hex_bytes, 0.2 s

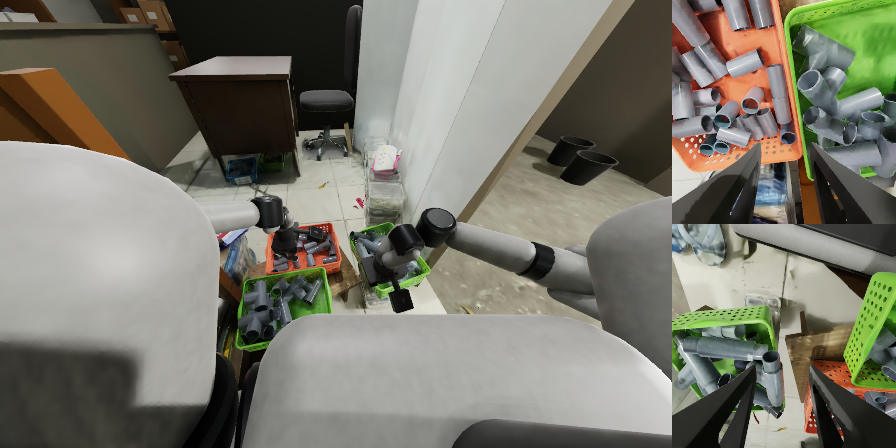R 127 493 256, 4 99 10, -97 6 -25, 45. L -145 514 363, 0 100 1, 1 1 -100, 42. Base. Camera 700, 1 72 69, 100 -1 0

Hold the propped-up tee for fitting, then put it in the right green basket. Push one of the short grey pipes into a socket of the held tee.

78D8927EE8007947C97CD7E0794858800800800881800800800
